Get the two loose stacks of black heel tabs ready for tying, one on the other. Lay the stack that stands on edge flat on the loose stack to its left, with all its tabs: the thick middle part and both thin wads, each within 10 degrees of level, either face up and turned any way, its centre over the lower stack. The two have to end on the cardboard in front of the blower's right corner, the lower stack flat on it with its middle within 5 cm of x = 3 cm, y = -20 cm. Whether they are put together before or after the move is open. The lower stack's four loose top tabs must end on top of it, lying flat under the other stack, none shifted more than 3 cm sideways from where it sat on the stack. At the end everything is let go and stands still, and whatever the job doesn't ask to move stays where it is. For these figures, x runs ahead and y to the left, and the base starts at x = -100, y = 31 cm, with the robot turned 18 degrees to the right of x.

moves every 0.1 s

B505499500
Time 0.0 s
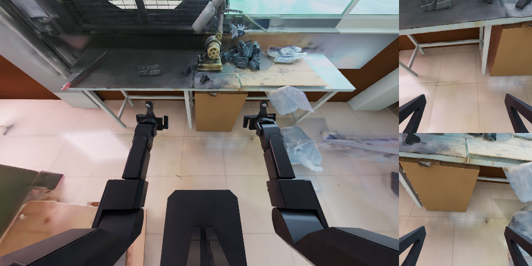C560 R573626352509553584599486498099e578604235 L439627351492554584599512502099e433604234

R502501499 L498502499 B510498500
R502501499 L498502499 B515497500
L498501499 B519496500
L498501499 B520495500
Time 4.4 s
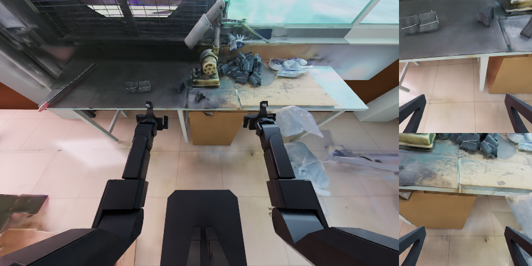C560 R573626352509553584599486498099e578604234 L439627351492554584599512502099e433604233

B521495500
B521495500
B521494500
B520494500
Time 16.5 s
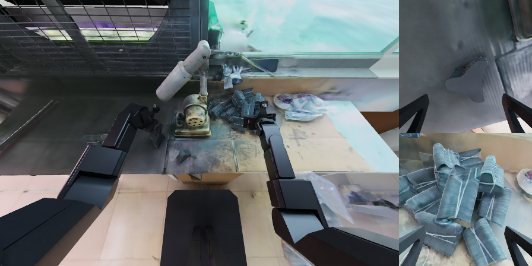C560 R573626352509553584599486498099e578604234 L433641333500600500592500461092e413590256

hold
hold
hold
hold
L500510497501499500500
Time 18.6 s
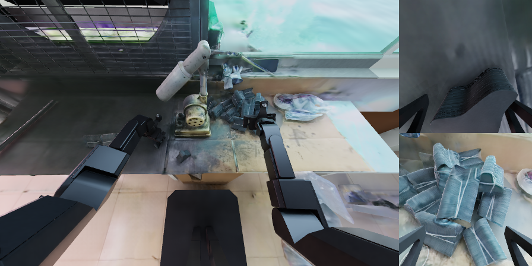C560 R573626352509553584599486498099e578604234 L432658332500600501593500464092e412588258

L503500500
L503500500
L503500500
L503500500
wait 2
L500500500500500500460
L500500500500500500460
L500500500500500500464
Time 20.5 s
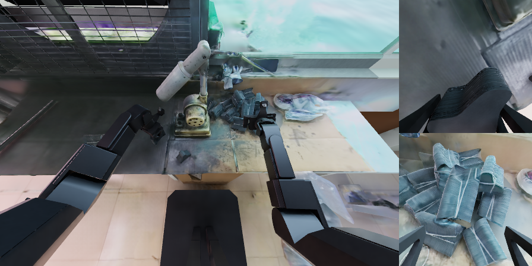C560 R573626352509553584599486498099e578604234 L439639328501600500583499445061e406585257

L519487484501515502490
L525492485501514499490
L528496482500516499490
L523499483500512500490e490488507
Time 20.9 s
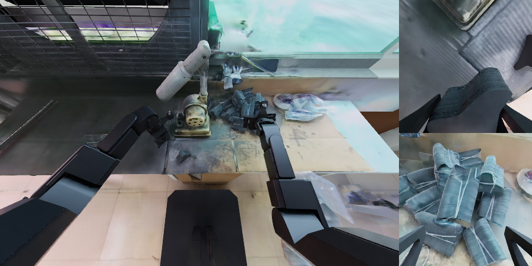C560 R573626352509553584599486498099e578604234 L449637323501600501571500430060e404583257

L526500484500513499490e491486513
L523497487501518502490
L520493496501511500490
L526495495501512499490e502490518
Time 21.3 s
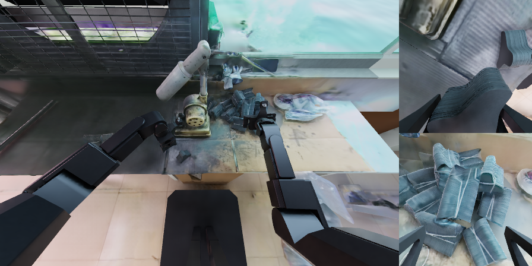C560 R573626352509553584599486498099e578604234 L456638318500600500559500419060e402580260

L535497494501517499490e506489525
L525495496501514500490
L525496498500512500490
L534498497500515499490e514493525
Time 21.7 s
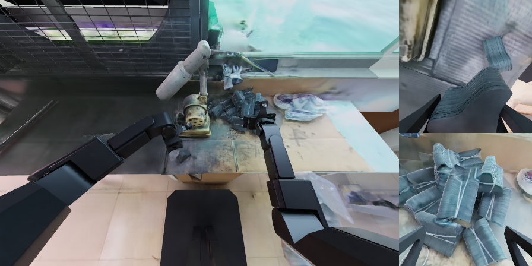C560 R573626352509553584599486498099e578604234 L465637316499600500543500410060e404577267

L532498499500512498490e512489526
L527497501501513500490
L530499500500514500490
L529501499499511500490
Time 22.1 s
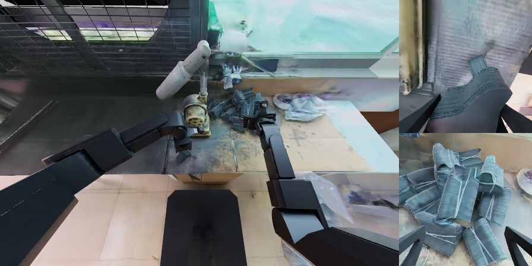C560 R573626352509553584599486498099e578604234 L480637315501600500521500402060e411574278

L532499502500511500490e521489527
L530500504500513500490e522483532
L526498505500512501490
L533499502500511500490
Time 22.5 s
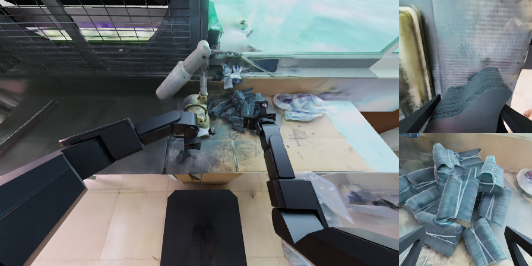C560 R573626352509553584599486498099e578604234 L491636316500600501504501400060e420571288

L535502499499512500490
L537502501499512500490e534488525
L536505505500506500490e535489523
L531510506
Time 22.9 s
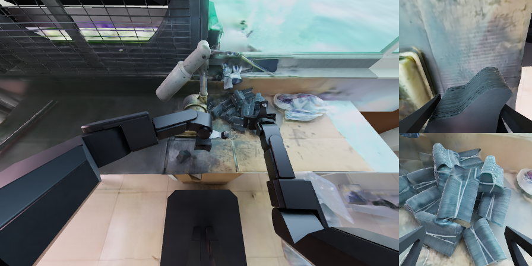C560 R573626352509553584599486498099e578604234 L505637316501600501491501400060e432568295

L533517501
L524528497
L514533497
L502535496498498502490e518506499
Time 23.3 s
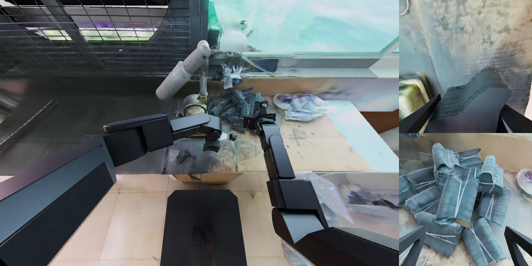C560 R573626352509553584599486498099e578604234 L514644317502600502491502400060e443570296

L501529497e515504499
L502516498
L503512498
L502514496
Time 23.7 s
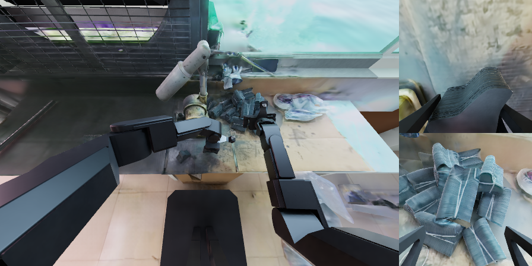C560 R573626352509553584599486498099e578604234 L515651318501600502492502400060e446571296

L500516495
L500514495
L500512496
L501511496
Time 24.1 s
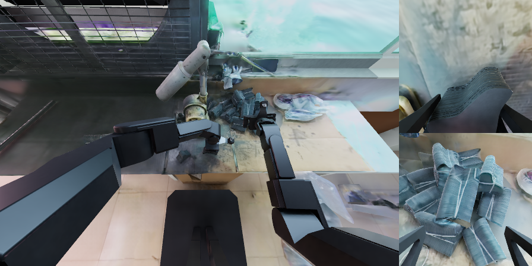C560 R573626352509553584599486498099e578604234 L514655318501600502492502400060e448572296

L501511495
L502511494
L501508495
L501505495
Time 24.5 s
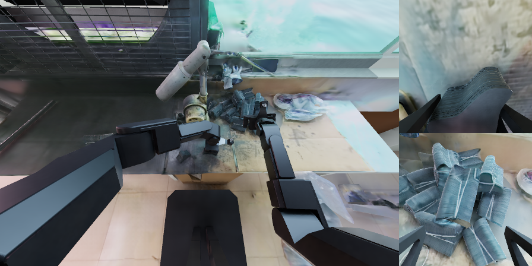C560 R573626352509553584599486498099e578604234 L514658318500600501492501400060e450573295

L501503496
L501503496
L501503496
L501503496
L502503496
L502501497
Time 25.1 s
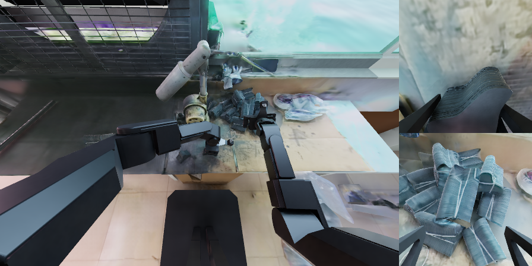C560 R573626352509553584599486498099e578604234 L515659317500600501492501400060e450573295

hold
hold
hold
L500500499500500500521
L500500499500500500521
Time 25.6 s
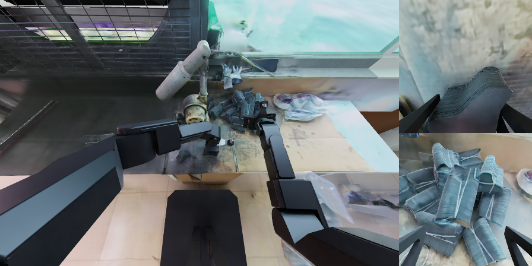C560 R573626352509553584599486498099e578604234 L515659317500600501492501400070e450573295

L500500499500501500517
hold
hold
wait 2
L500477502
